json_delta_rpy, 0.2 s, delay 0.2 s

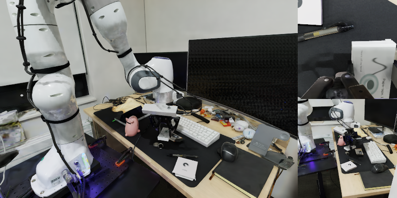R 303 -252 89, 1 -2 -100, -24 97 -2, 48. Camera -214 -557 488, 75 56 -35, 59 -81 -4

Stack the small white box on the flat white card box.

{"arm": {"position": {"x": -18.4, "y": -36.9, "z": -14.7}, "rotation": {"roll": -0.3, "pitch": 0.1, "yaw": -0.8}, "grip": 0.10}}
